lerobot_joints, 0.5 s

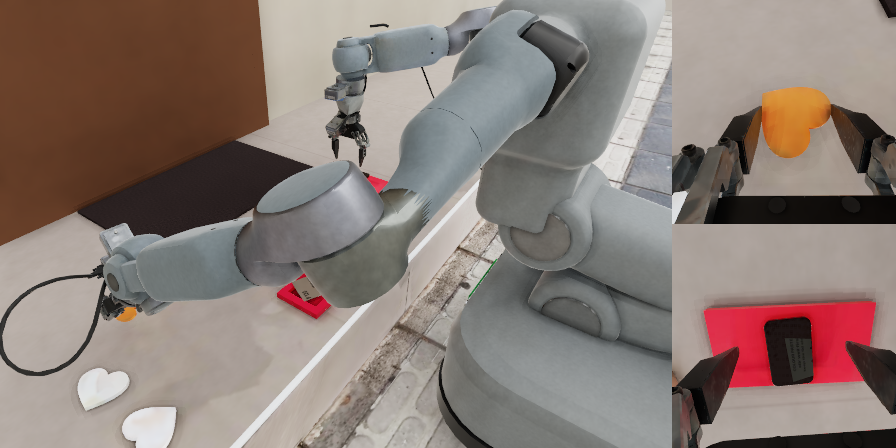R joints 9 54 -53 78 -8 -42 -80, 532 -175 95, 0 0 -100, 100 0 0, 85. L joints 42 -15 15 -73 -70 18 15, 551 545 66, 67 -11 -73, -17 -99 0, 54. Camera -149 814 686, 49 -67 -56, -81 -59 0
{"right_j1.pos": 8.8, "right_j2.pos": 54.2, "right_j3.pos": -53.0, "right_j4.pos": 77.8, "right_j5.pos": -7.6, "right_j6.pos": -41.5, "right_j7.pos": -79.5, "right_grip.pos": 84, "left_j1.pos": 42.3, "left_j2.pos": -14.8, "left_j3.pos": 15.3, "left_j4.pos": -73.4, "left_j5.pos": -70.4, "left_j6.pos": 17.9, "left_j7.pos": 14.6, "left_grip.pos": 54}

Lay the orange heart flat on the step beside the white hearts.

{"right_j1.pos": 8.8, "right_j2.pos": 54.2, "right_j3.pos": -53.0, "right_j4.pos": 77.8, "right_j5.pos": -7.6, "right_j6.pos": -41.5, "right_j7.pos": -79.5, "right_grip.pos": 84, "left_j1.pos": 33.1, "left_j2.pos": -26.8, "left_j3.pos": 15.7, "left_j4.pos": -47.5, "left_j5.pos": -63.8, "left_j6.pos": 18.0, "left_j7.pos": 21.5, "left_grip.pos": 37}
